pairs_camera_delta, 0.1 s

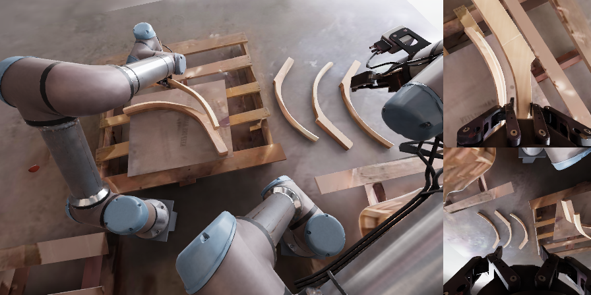R 402 -161 531, 11 -8 99, -99 -7 11, 87. L -277 -343 1052, 9 35 93, 34 -89 31, 35. Camera 1079, -5 -39 -92

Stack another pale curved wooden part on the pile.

L: position x=+9 y=-4 z=-1 rotation rx=+0.1 ry=+0.1 rz=+0.0 grip=-34
